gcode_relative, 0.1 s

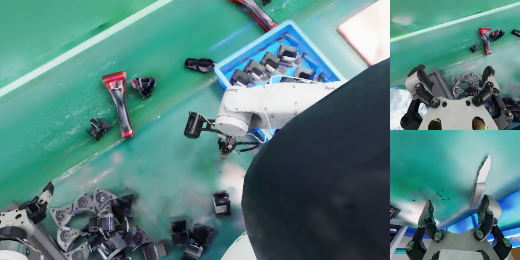R 341 -160 6, 0 0 -100, 63 -77 0, 108. L 459 336 251, 78 -25 -58, -29 -96 2, 120. Camera 172 79 992, 24 -17 -95, -57 -82 0

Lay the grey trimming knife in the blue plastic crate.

T1 G91 G1 X-0.5 Y0.3 Z0.6 A0.0 B0.0 C0.0 S65.7
